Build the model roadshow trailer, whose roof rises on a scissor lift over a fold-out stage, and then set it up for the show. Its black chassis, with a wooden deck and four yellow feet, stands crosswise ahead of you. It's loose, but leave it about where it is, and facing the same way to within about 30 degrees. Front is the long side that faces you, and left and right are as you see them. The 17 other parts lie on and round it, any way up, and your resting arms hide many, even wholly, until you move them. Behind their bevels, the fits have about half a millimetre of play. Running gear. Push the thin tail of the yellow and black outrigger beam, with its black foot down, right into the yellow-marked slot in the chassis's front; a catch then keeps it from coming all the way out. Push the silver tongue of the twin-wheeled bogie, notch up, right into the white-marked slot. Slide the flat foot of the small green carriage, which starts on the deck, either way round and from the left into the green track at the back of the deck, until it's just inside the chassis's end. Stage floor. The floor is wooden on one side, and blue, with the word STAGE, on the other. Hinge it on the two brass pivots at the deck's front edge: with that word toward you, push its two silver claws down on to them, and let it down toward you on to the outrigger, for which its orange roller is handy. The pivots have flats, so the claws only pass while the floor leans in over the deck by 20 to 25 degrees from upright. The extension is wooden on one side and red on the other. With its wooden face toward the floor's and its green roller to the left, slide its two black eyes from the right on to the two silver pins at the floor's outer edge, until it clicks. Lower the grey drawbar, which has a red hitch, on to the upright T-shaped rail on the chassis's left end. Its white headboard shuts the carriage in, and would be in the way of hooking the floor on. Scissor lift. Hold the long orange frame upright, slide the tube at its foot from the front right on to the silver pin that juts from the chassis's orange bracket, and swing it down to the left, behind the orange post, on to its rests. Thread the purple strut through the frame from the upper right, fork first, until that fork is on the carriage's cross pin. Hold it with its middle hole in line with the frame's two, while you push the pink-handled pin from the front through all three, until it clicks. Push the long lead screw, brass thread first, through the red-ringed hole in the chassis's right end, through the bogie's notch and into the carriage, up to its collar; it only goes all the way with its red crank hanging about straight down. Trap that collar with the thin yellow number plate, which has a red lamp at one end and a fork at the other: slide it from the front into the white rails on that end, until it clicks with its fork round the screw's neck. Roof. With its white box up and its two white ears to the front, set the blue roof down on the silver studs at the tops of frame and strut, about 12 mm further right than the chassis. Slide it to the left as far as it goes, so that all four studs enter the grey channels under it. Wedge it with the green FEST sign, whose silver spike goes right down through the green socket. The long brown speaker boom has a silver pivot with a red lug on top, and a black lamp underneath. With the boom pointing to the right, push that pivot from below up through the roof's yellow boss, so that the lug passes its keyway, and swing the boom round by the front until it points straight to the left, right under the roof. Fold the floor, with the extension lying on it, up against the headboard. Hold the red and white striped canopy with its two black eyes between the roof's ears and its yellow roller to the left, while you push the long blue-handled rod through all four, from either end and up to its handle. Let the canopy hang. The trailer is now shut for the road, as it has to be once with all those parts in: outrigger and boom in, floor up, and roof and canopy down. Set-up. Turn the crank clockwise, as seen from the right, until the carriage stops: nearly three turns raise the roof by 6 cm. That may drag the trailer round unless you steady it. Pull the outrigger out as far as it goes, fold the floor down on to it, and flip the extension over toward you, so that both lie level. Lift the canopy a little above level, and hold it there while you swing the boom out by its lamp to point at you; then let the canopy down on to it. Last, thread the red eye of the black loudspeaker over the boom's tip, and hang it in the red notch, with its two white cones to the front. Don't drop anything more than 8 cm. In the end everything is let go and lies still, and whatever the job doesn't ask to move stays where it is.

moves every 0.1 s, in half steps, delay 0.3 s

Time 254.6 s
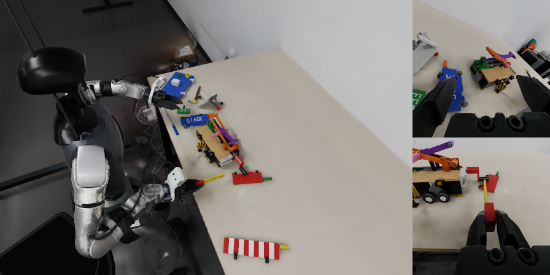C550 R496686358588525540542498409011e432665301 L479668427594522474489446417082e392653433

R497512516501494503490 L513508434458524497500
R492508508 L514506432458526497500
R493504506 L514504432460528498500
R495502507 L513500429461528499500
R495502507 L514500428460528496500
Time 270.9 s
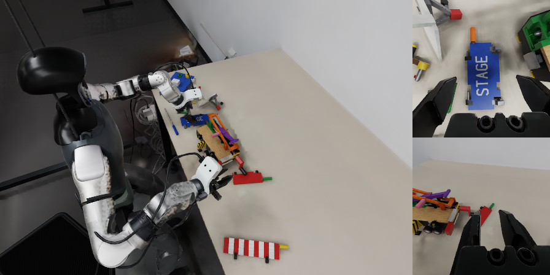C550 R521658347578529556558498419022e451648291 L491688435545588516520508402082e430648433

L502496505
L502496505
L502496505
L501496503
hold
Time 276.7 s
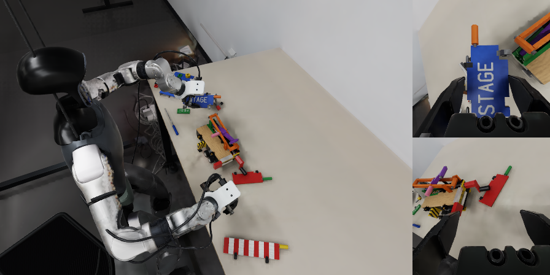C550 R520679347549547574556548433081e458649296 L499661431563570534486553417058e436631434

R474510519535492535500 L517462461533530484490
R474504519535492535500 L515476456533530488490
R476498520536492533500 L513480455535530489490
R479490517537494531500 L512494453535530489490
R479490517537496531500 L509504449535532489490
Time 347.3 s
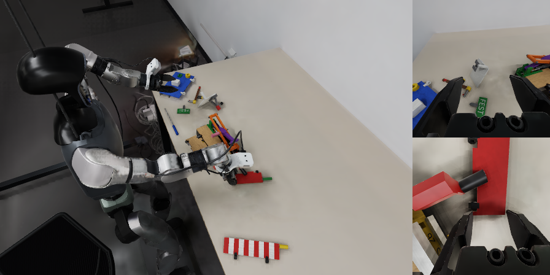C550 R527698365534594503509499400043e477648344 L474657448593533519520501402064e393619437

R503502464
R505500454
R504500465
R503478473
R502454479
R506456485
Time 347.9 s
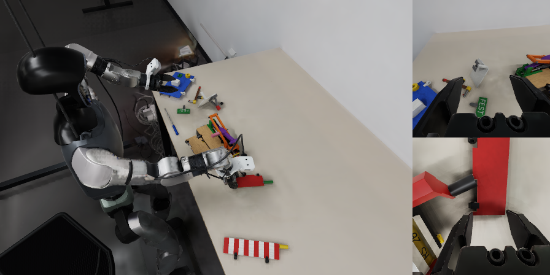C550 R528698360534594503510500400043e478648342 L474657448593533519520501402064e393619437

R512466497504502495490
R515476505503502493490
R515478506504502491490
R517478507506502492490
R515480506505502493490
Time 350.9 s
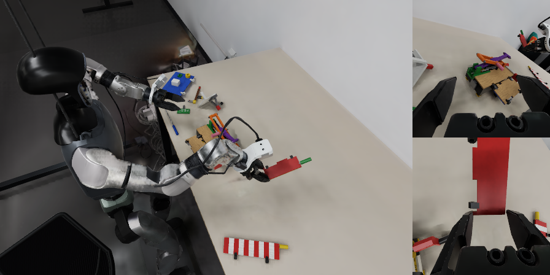C550 R551664349577563500513484402043e481644332 L481663422595521475484461409082e397635440

R515452506491486474490 L499512436479518493500e507552490
R513448510488484473490 L499512428475520492500e507560483
R511454505488486477490 L499506436478518490500
R507458509488484477490 L498504438478516490500
R504452517487480475490 L494506428474518491500
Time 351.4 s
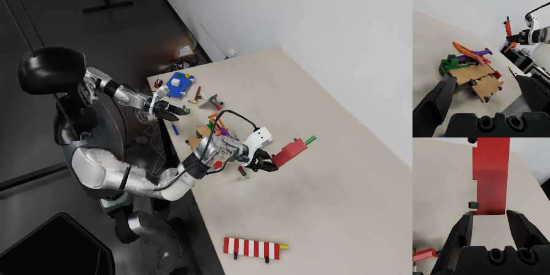C550 R554653353587548508523475406043e481642328 L481667408591510460472445421082e399645438

R504456515490484478490 L494506434475516492500
R499464517487482479490 L492506433475516493500
R494462524485478478490 L490506424468518493500
R497462516489484480490 L491502435475516493500
R491472520486480483490 L488502438473514493500
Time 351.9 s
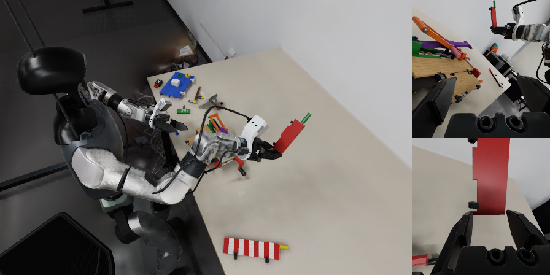C550 R554646358591537518532463413043e481640324 L481668396587497451461435435082e402656433

R486472527484476482490 L484502432468516493500
R479470534478470480490 L481504422457518492500
R474480539476468481490 L479506428457518494500
R471488537475466483490 L483502453470514498500
R466492538476466485490 L489498476485508500500
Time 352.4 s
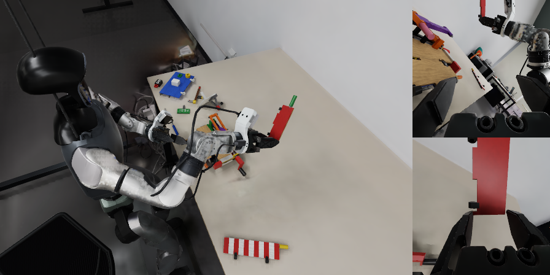C550 R550640366590529532543447427043e481638321 L479669382581480445452424457082e404664427

R463502534475466487490 L491496485496506500500
R460508531474468491490 L494494484496504498500
R458516527473468493490 L494494484496504498500
R455524524474468495490 L493492486496504498500
R453530519473468497490 L494494489
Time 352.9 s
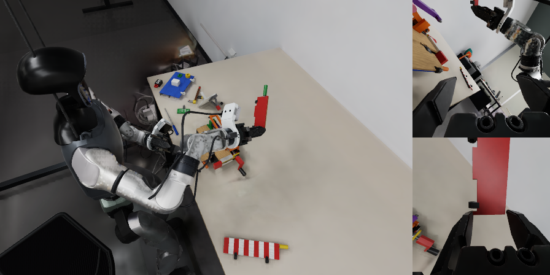C550 R540643376579533552557430458043e480635317 L478671378579473445450420467082e405668422

R452534516473468497490 L497494492
R450542509471470501490 L497496497
R450542505473470501490 L499498497
R472524499482482501490
R471524496484482502490
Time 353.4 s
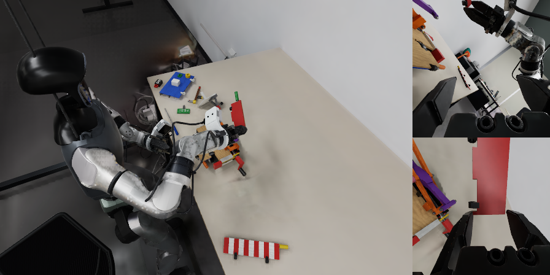C550 R527654381562548562566425492043e479633313 L477670377578472444449420469082e405668422

R465532491481480505490
R471522492486484503490
R466528488485484504490
R461534483482482505490
R469530482483484504490
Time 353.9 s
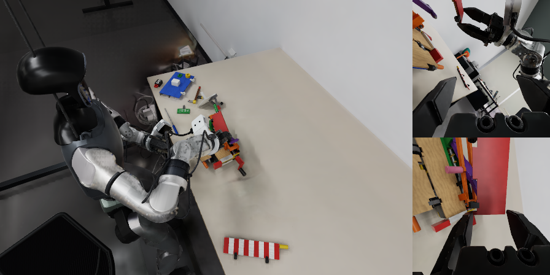C550 R517662380549560563569429513043e478632311 L477670377578472444449420469082e405668422

R469528486485484504490
R472526484485488504490
R474526484485488504490
R480520487488490503490
R493518491493494501490
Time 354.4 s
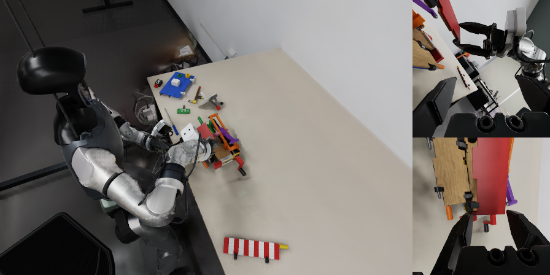C550 R506671377535573559571439534043e477631308 L477670377578472444449420469082e405668422

R502514494
R508512497
R512510498502502496490
R513508501
R513508501502502496490
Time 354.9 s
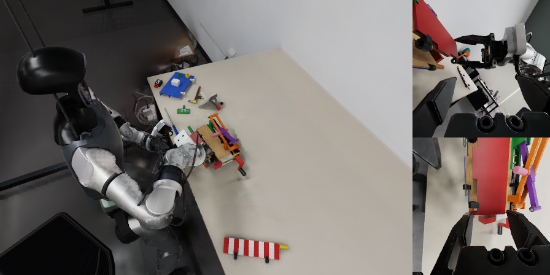C550 R502677375529578556571444542043e476631308 L477670377578472444449420469082e405668422

R513508499
R513504499502502494490
R515498500502502494490
R517492501502502494490
R517492501502504494490
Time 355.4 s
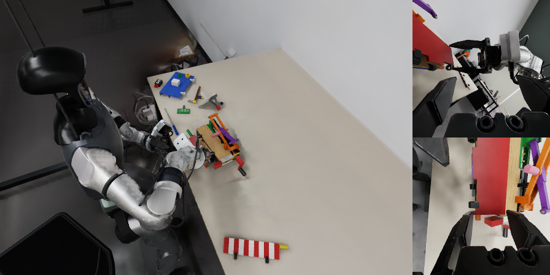C550 R501680375528578556571445543043e476632308 L477670377578472444449420469082e405668422

R516492503502504494490
R517490501502504494490
R514490502504502495490
R509494500
R504498500
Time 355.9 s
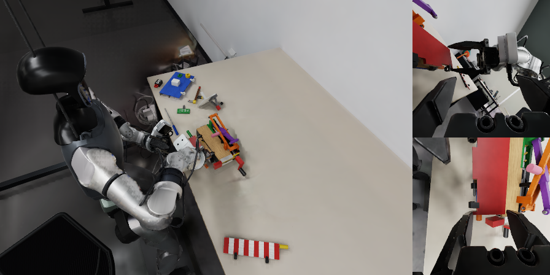C550 R502680375529578556570443543043e476633308 L477670377578472444449420469082e405668422

hold
hold
hold
hold
R502504501497502501490
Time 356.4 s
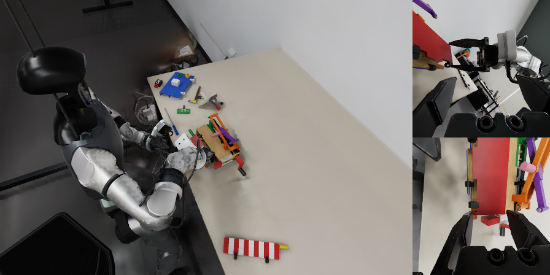C550 R503680375530577556570442542043e476633308 L477670377578472444449420469082e405668422

R502510501
R502514501
R500516500
R499518502
R497518501
R497512501
R497506501
R498506499
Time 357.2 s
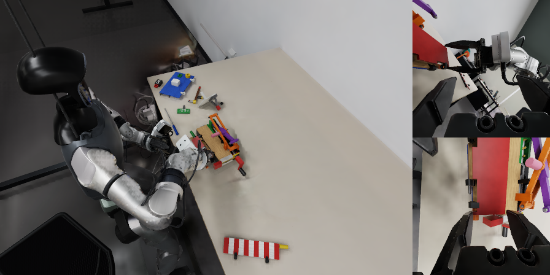C550 R504682375530577555571443541043e476634309 L477670377578472444449420469082e405668422

R498506499
R498504499
hold
hold
hold
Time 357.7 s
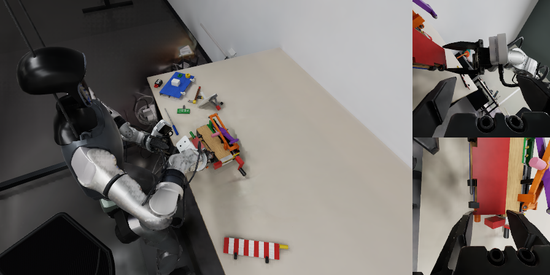C550 R504683375530578555571443542043e477635309 L477670377578472444449420469082e405668422

R497500503
R496502505
R495500507
R494498508
R494498508
R493498510
R493498510
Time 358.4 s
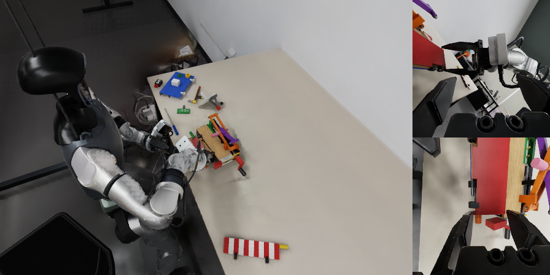C550 R503683376530578555571443542043e477636310 L477670377578472444449420469082e405668422

R493498512
R493498510
R497498507
R498498506
R498498504
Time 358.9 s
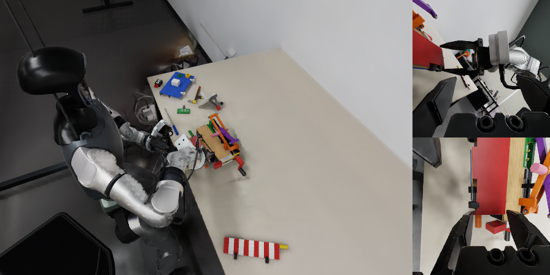C550 R502683377531578555571443541043e477636311 L477670377578472444449420469082e405668422

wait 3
R496500505
R495500507
R493500510
R493498510
R492498514501500498490
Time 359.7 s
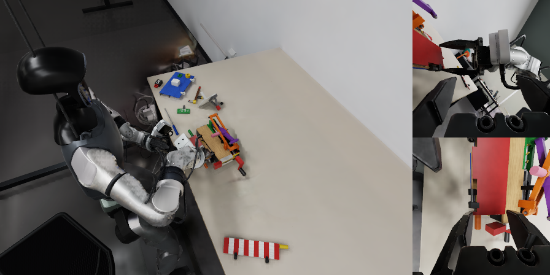C550 R502683378530578555571443542043e478636311 L477670377578472444449420469082e405668422

R492498509
R495500507
R497500503
R498498504
R498498504
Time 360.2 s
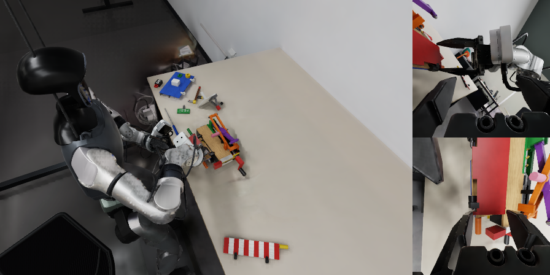C550 R501683379531578554571443541043e478637313 L477670377578472444449420469082e405668422

R498500504
R498500504
R498500504
R498498504
R497498503
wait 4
R499502502492500514490
R502506501483500525490
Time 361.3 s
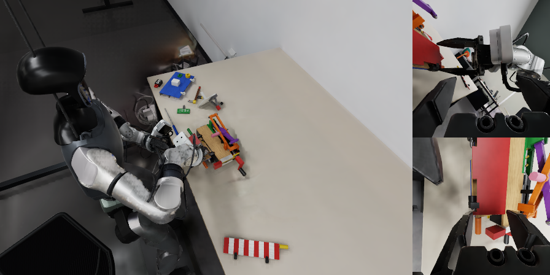C550 R501683380531578554571443542043e479636315 L477670377578472444449420469082e405668422

R503510499478502536490
R500510500479500539490
R501510498480502541490
R500510500480502541490
R498508499487502529490
R499504497494502515490
